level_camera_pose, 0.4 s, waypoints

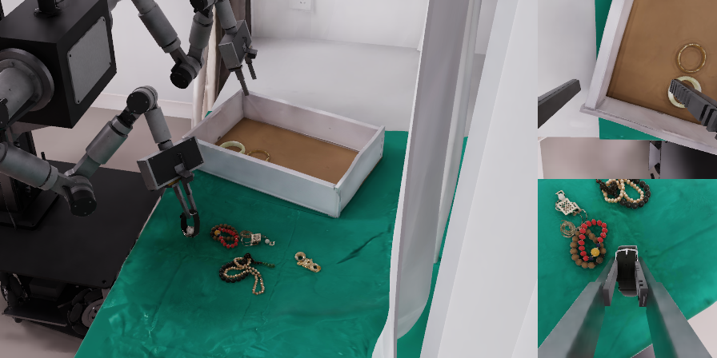R -196 1175 1410, 32 88 -36, -68 -5 -73, 16. L -58 1110 1942, 29 95 -7, -21 -1 -98, 92. Camera 1275, 0 61 80, 100 0 0
R451794603532588464432495427016 L485778735529595493479499402092

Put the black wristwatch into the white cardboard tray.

R468789617539591484476494403000
